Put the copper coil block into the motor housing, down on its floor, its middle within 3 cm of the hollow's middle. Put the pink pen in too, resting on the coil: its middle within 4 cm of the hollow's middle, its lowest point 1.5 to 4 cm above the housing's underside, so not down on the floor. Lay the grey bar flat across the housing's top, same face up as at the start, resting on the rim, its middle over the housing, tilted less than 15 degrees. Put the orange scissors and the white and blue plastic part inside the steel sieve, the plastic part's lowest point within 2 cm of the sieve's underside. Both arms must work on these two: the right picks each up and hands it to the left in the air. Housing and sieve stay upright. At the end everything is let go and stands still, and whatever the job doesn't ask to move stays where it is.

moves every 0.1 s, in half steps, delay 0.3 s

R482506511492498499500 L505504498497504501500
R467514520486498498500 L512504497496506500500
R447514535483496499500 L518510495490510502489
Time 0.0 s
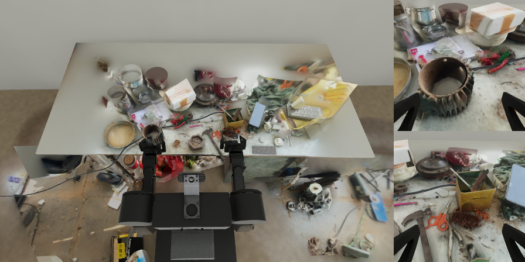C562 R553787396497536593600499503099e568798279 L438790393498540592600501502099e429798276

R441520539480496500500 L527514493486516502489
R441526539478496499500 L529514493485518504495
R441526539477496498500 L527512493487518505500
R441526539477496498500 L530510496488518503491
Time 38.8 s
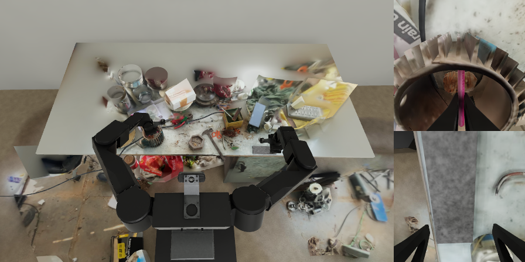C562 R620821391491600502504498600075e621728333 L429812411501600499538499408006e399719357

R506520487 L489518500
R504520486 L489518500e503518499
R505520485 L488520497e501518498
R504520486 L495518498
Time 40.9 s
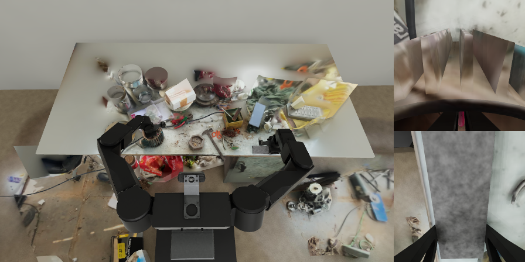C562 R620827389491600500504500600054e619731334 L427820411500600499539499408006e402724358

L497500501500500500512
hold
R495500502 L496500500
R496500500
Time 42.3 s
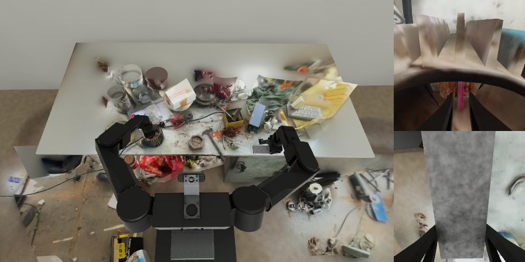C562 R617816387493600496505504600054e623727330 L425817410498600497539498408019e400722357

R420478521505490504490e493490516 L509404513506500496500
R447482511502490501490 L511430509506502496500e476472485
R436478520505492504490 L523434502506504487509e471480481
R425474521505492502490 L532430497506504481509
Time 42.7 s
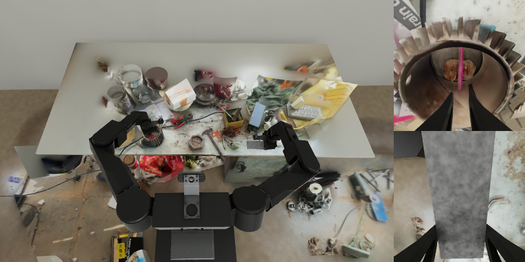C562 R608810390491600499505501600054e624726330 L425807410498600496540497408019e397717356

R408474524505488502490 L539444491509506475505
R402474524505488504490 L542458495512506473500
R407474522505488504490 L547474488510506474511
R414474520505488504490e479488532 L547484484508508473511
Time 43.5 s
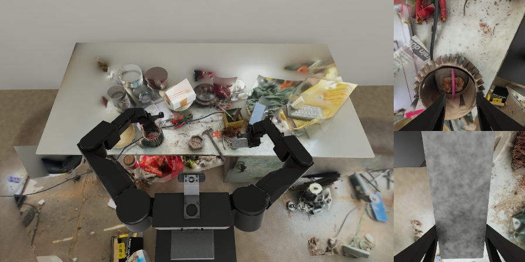C562 R582807393493600498499502600054e618728338 L437791410525597507535497407037e387713349

R409472516503488503490 L542494480507506475506
R410472519505488504490 L539496478509506475500
R410470521505490504490 L539496476507506475511e485530480
R410470514505490504490 L541496477506508476511
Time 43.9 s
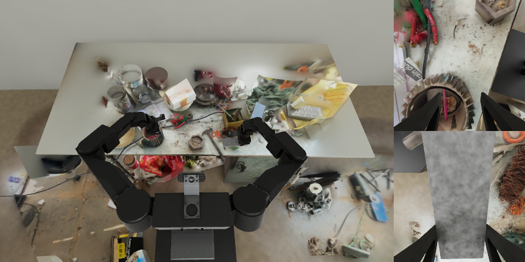C562 R568806395493600497496503600054e612728344 L445791407542590511532496405047e385716346

R410470514505490502490 L543496478507506475506
R409470512503490503490 L542494480507506475500
R408472513505488504490 L540494479507506475512
R411470517505490504490 L538496480507506475511
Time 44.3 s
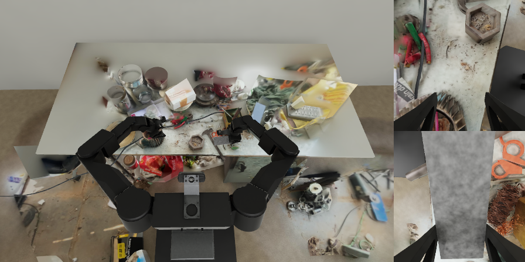C562 R554804398493600497493502600054e605729350 L453791404557581514529496404058e383721343

R414470516503490503490 L539494476509506475506
R417472519503492503490 L541494477509506475500
R418472520504494502490 L541492477507506475512
R423474520504494502490 L542494480507506475512
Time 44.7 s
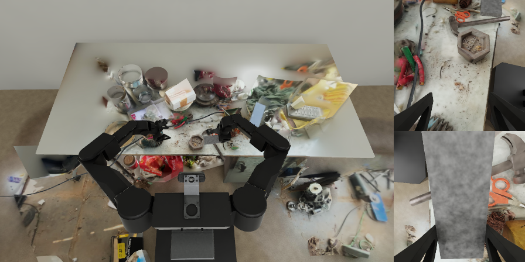C562 R538802399492600497488502599054e597730356 L461790402572568517525497403068e382726342

R426474519503494503490 L546496481506508476507
R432474520504496502490 L545498483505506480500
R450476519 L543496488504506486500e513532501
R458476516504496502490 L538500493503504493500e514528502
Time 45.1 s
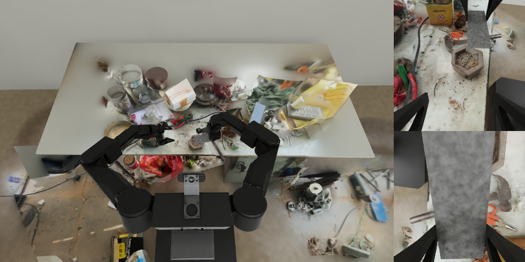C562 R523800400492600497484502599054e587730362 L466790399582554518523499403079e382731340

R465478515 L536502499503502493500
R466478513e472470518 L534504498502502495500
R468478512e475468517 L529502498
R481476513 L523500497
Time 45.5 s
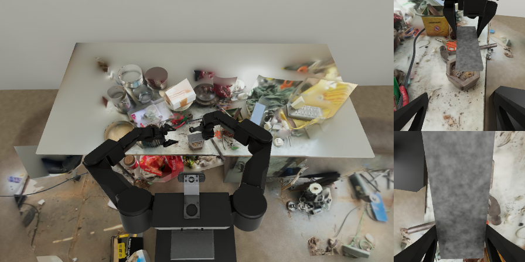C562 R515799402492600497482501598054e579730365 L472790398587547518520499402080e384736340

R486480511 L520500500
R490482508 L522502501
R490482508 L522504501
R490482508 L522506501
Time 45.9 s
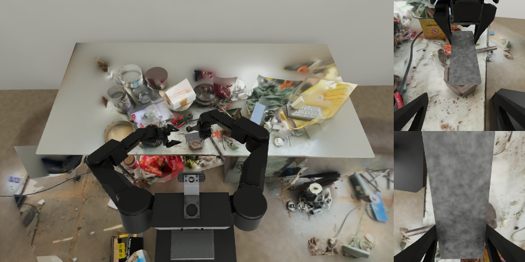C562 R511798403493600497482501598054e576727367 L476791398588545518520499402080e386738341

R491486505 L519506502
R495492502e496484505 L513504499
R497496501e498486504 L509502500
R504496502 L505502498
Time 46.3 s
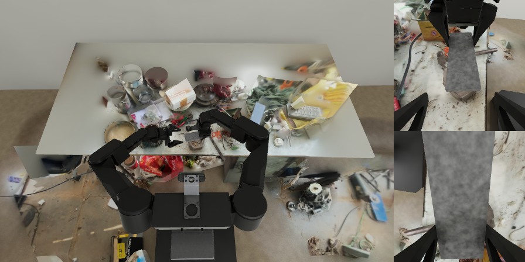C562 R510797403493600498481501598054e575726367 L479792398588544517520500402080e387739342

L505502498
L505502498
L505502498
L505500498
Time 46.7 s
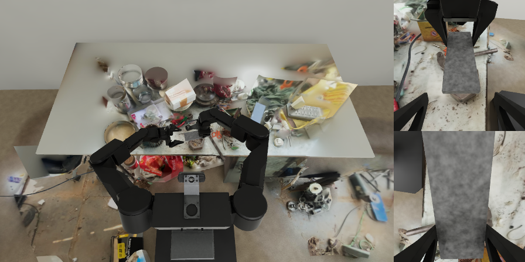C562 R510796404492600498482500598054e575724368 L480792398588544517520500402080e388739342

L504500500
hold
hold
hold
hold
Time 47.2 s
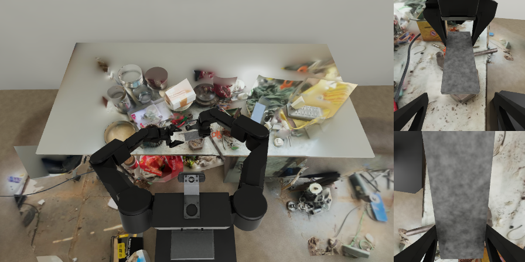C562 R510796404492600498482500598054e575724368 L480792398588544517520499402080e388739342

L514508504
L525514507
L532514506499498497500
L522512501
L511512500
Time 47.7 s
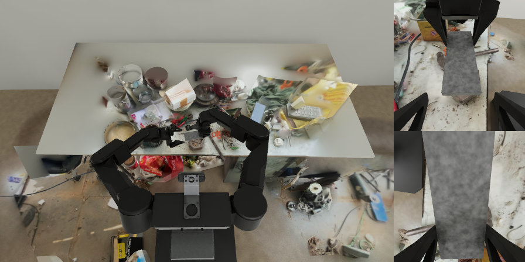C562 R510796404492600498482500598054e575724368 L482793399588544518520500402080e389740343

L509510504
L514508504
L514508502
L513508501
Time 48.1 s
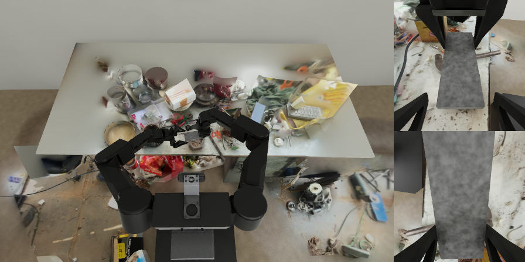C562 R510796404492600498482500598054e575724368 L486795399588544518521499402080e392742345

L512510503
L508506501
L504504500
hold
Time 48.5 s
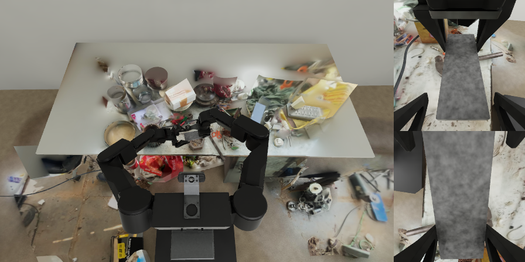C562 R510796404492600498481500598054e575724368 L488796400588543519521500402080e394743346

hold
hold
L498502499499498502460
L498502499499498502460
L501500494500500500460
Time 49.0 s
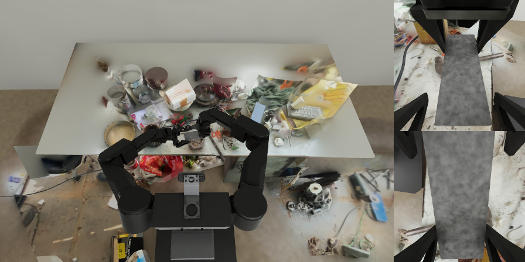C562 R510796404492600498481500598054e575724368 L490796400588543519521500402080e395744346

L498498499500500500460
L498500499500500500460
L500500500500500500460
hold
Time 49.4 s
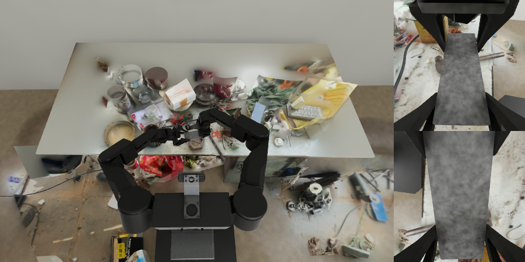C562 R510796404492600499482500598054e575724368 L490797400588544519521500402054e395744346

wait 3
R498502499500498500522
R498500499500498500522
R500500500499500502520
L500490504
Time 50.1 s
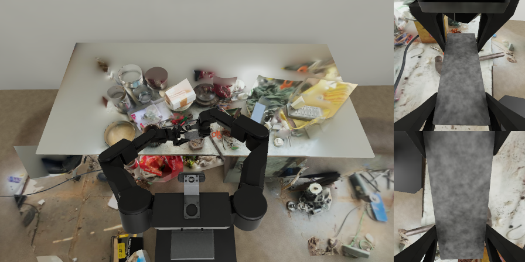C562 R510796404492600499482500598054e575724368 L490797400588544519521500402054e395744346

L499490506
L499490506
L500492504
R504472502 L489492504
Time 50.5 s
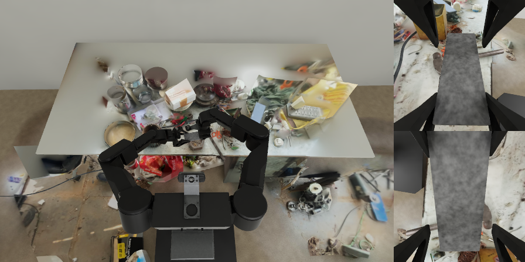C562 R510796404491600498480500598073e575724368 L489799399587545518521499402054e395744346

R505442502 L479492502
R504442506 L476494505
R514450508504514500493 L462494507
R520456500502528501493e532460492 L456488504
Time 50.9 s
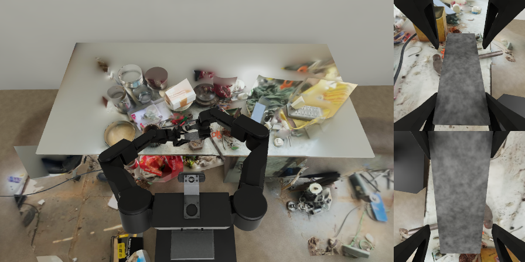C562 R509793403491600497480501598073e575723368 L489798399588544518520499402054e395744346

R521478496501532503495e535470490 L448488507
R525498503504534500500 L447486511504496502490
R520522496501536503500 L450482515504494502490
R517532486499534502500 L450482513504494502490
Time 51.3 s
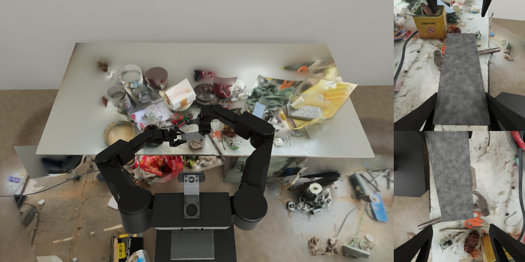C562 R510785404490600499492500600067e579717368 L485798399588544517520498402054e392743344

R517532486497534503491e522514490 L449482512502494501490
R515522491500536504491e519508491 L451480511502494501490
R521524492500536500495 L452480514504492500490e474492475
R519524491499536502500 L452478514504490500490e473492472
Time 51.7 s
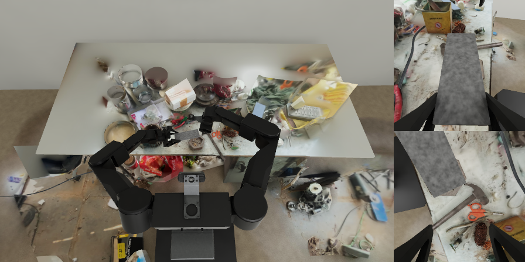C562 R514784407490599506520496598067e584716366 L475797399587545520523498403054e387740341

R514530489498536504500 L452486509503488499490
R515530487498536504500 L452502494497490501490
R515524491500536504491 L457500494498490499490
R514522493500536504491 L459490499499490497490
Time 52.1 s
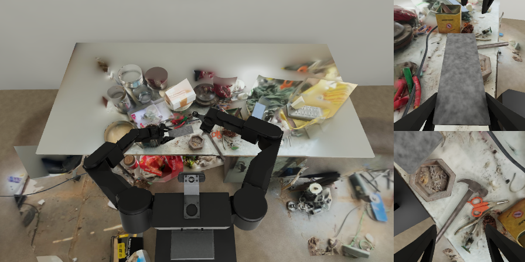C562 R518787408491599512551494586058e587718364 L464793402586544527529500404054e382738336

R516524494501536503495e505516494 L461488500501490498490
R515526496501536503500e502516496 L458490501501490498490
R517526492499536502500 L457492498499490497490
R516530490499536502500 L457492498498490499490
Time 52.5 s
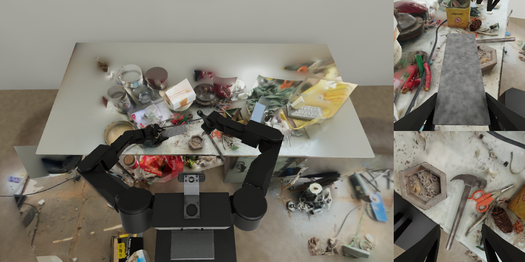C562 R521791409492598516573495568049e589723362 L455794403583546533536500407054e378736332

R510532487498536504491 L454492499498490499490
R506524492499536506491 L453492501499490497490
R505522494499536506495 L453492501499490497490
R501524492499536506500 L451496502498488499490
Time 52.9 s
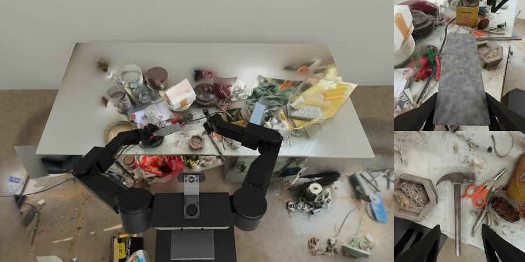C562 R525795410497598520590493544047e589726362 L447792403581546538542500409054e374734328

R498526490500534504500 L448496503500486500490e484498473
R500526491498536504500 L446496504500486500490e484498473
R502526495499536506492 L447498505498488499490
R504526500499538506492 L447496507498488499490
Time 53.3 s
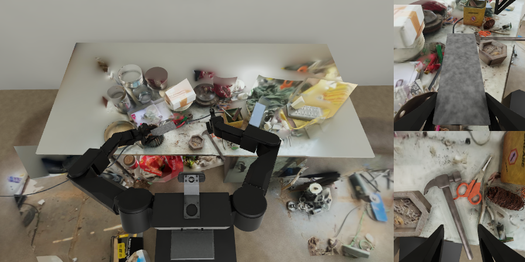C562 R529797411501597523598495519040e589731361 L440791404579545542547500412054e372732325

R512530499498540504500 L444500508500488500490
R513530501498540504500 L443504505500488500490
R508540501498532504500 L446518502497490501490
R507548503498524504500 L456522500497492501490
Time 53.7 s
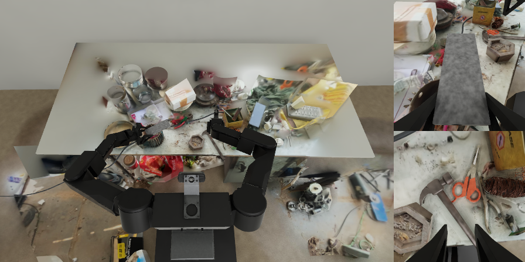C562 R531800411505597525599498489032e586737360 L431790405576544548553500415054e369731321

R509550500497520501500 L464522501499494502490
R509542500496512500500 L472518498
R504534502496506500500 L479516497
R505528502e490528489 L486514498
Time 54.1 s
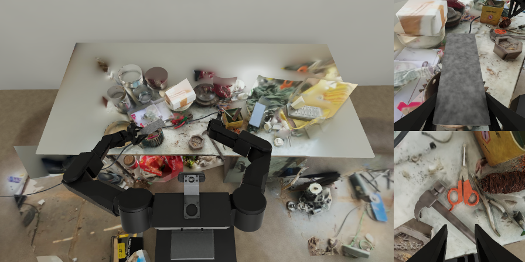C562 R532806412507597525595501469032e583744359 L423791406574543552558500418054e368731320

R503530499e492530488 L488514497
R501534494 L490514498
R502530495 L490516498
R501526498 L491516496
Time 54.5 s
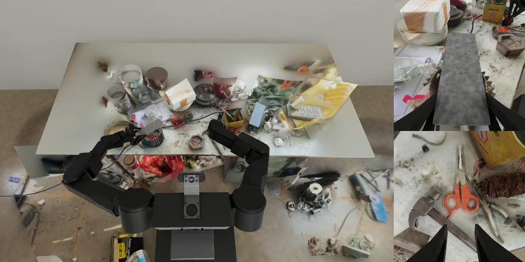C562 R534809414509596525594500466032e581748358 L421793406573543553558500419054e368731319

R500524496 L491514496
R499520493 L495512496
R499516493 L499510497
R501514494 L499510497
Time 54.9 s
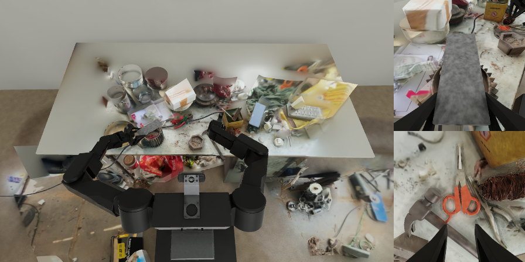C562 R534812414509596525594500466032e580750357 L419794406573543553559500419054e368731319

R501514494 L500510496
R499514493 L500508496
R499512493 L502506496
R499506497
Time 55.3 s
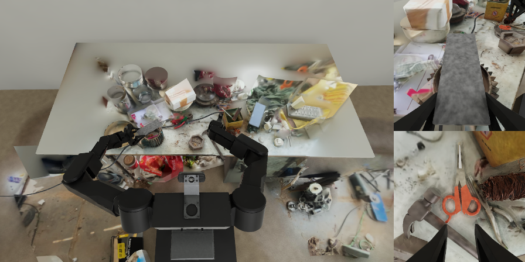C562 R534813414509597524594500466032e580751357 L418794406572544553559500419054e368731319

hold
hold
hold
hold
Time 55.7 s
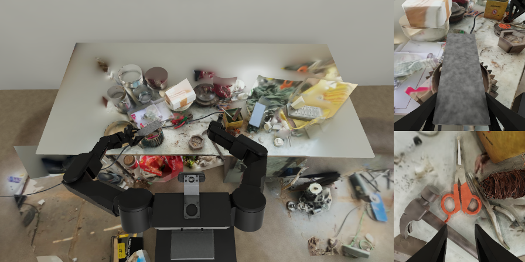C562 R534814413509597523594500465032e580751356 L418795405572544553559500419054e368731319

R501510503 L502512501
R502522505 L502522501500498500490
R503528503 L502528501
R504528500 L501526498
R504520502500504500500 L497518501
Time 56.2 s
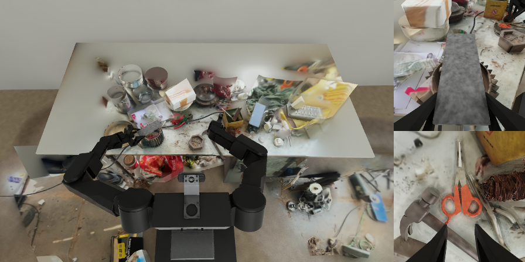C562 R534815414508597524594500466032e579752356 L418796405572544553559500419054e369732320

R502512501 L497510501
R499512502 L497510501
R500514504 L498510499
R501516503 L500512500
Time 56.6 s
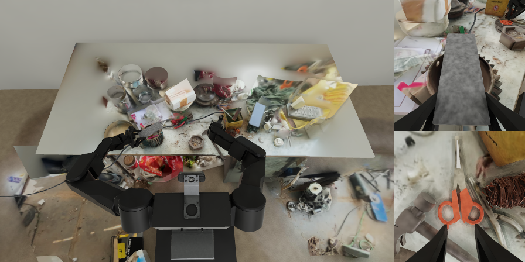C562 R534820415509597524593500464032e578754355 L419800405572544553559500419054e370734321

R503516499 L500510500
R501510498 L500506500
R501504498
hold
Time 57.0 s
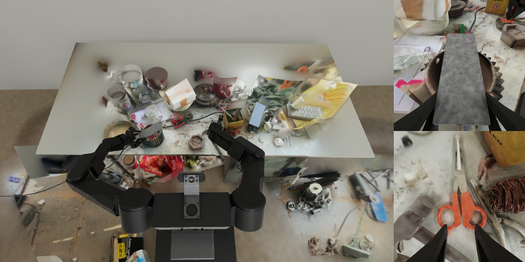C562 R534822416509597524593500464032e577756355 L419802405572544553559500420054e370735321

hold
R500504500497498501500
R499508502495496502500
R505512504496494500500
R505512504494492499500
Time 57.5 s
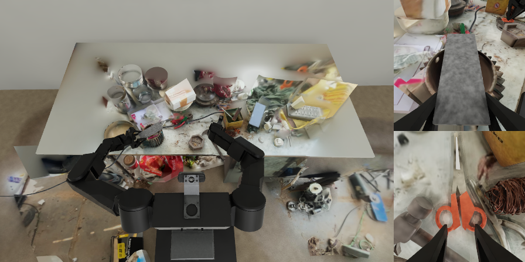C562 R535823415509597523593500464032e577756355 L419803405572544553559500420054e371735321

R505512504493492501500
R505508502496494498500
R510508502497496497500
R506512501495494498500
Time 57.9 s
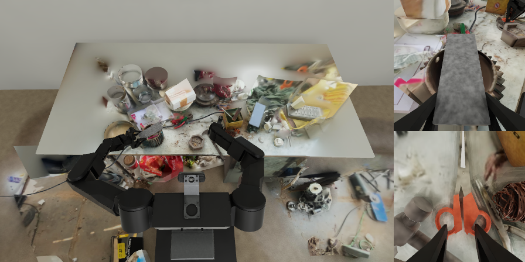C562 R534825416505598520595502469032e577756355 L419803405572544553559500420054e371735321

R509512500
R511510496
R506506496
R502502496
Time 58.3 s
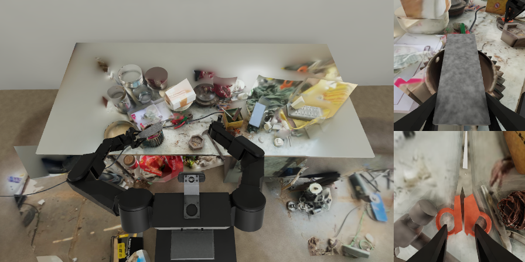C562 R534826417503598518596502472032e577755356 L419803405572544553560500420054e371735321

R502502496
R502502496
hold
hold
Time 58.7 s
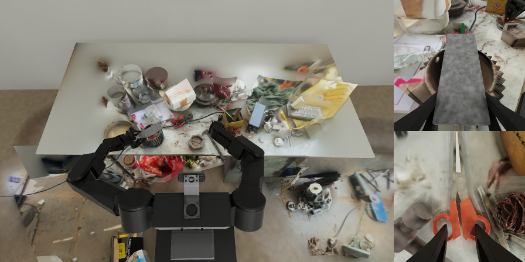C562 R535826417504598518596501472032e576755356 L419803405572544553560500420054e371735321

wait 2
R500502500
R500506500
R502506501
R501506498
R501506498
R501506498
R501506498
R501506498
R501506498
R501506498
R501506498500500500467 L500500500500498500517
R501506498500500500467 L499500502500498500517
R501506498500502500474 L500502500499500502516
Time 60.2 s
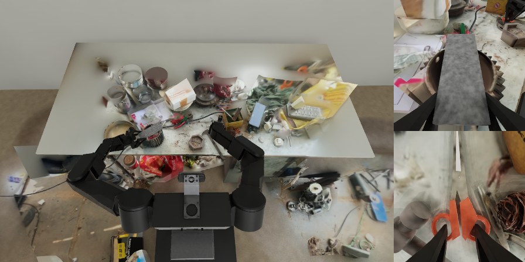C562 R535827417505598517596500473032e576755356 L419803405572544553560500420054e371735321

R501506498500502500474
R500506496498500499474
R500506496
R501506498
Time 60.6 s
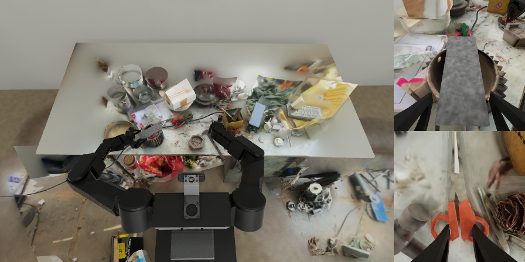C562 R535827417505598518596500473026e576755356 L418803406571544554560500420069e371735321

R501506498
R501504498
R501504498
R501506498
R501506498
R501504498
R501504498
R501504498
R503494503 L487476490
R507484508 L474450480
R507484510 L470454484
R507456510502500501490 L484462491494496495496
R507428510 L512462492486498487500
R501404513505498502490 L524454491489502486500
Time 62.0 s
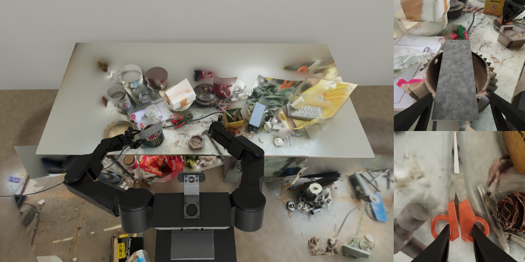C562 R535827417504599517596500473026e577754356 L417799403572545553560500420069e369733319

R494416524510496502490 L509462500495500491500
R479424512514494517490 L519474502490498489500
R470428493510494531490 L542482504478496481500
R468430488512494541490 L563484502474502480493
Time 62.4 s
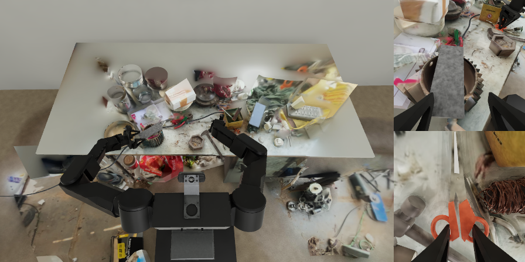C562 R536821415505599513595499470026e579751357 L419794400575544550560488421066e367730317

R468444488513496543490 L573488502475502478493
R463454481511496544490 L576486506476502476500
R464454482510496542490 L574488501474502475500
R466448487512496541490e520546450 L569488503475500478500e519524522
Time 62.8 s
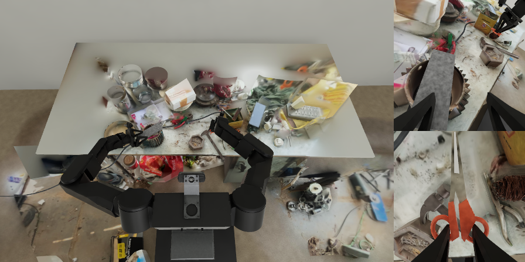C562 R530808414484597519594521474026e587751353 L425790400579542545560466427060e368731318

R468446488514498542490e515550447 L572486502473502477500e520526520
R468452483512498543490 L574486501472500474493
R464450482512496543490 L572498495471500476493
R468446488514498542490 L573500489471502476500
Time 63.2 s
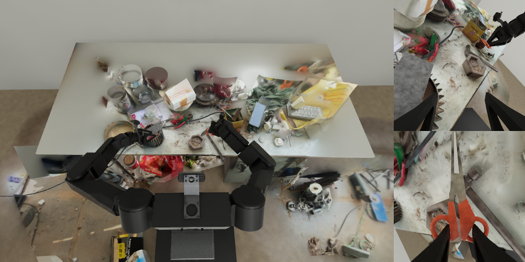C562 R523804410459589521586545477026e591759345 L437788400584537539554446435058e370734322

R468446488512498541490 L573504489470502478500
R467450485511498540490 L574504487469502477500
R461448485512498541490 L574502487469502475500
R462448483513498543490 L573502489471502476491e529552504
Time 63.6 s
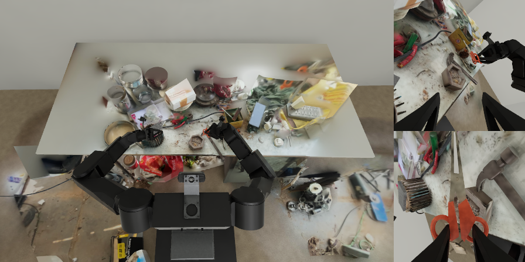C562 R516798405432570524567572481026e593770333 L451783402590527534541423451051e374738326

R464450482512498543490 L573504489469502477491e531562499
R467452485511498540490 L573492494469498471500
R467450485512498541490 L570486495473500472500
R469452486511500540490e455540464 L570488496474500475500e543572488
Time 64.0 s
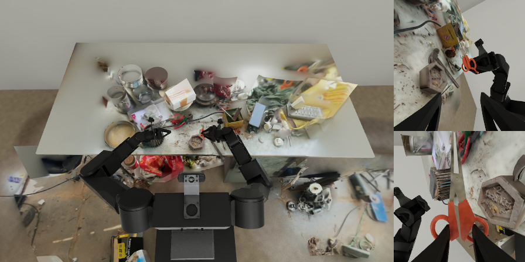C562 R509792401415546525544589486026e590778324 L464783401594519529528409469044e379744329

R470460484508500541490e448540464 L570496495471500476500e554598472
R481470494506500525490 L549496494482498481500
R493484501502500514490 L540492498492500488500
R498478505504502515490 L530494507492500494500
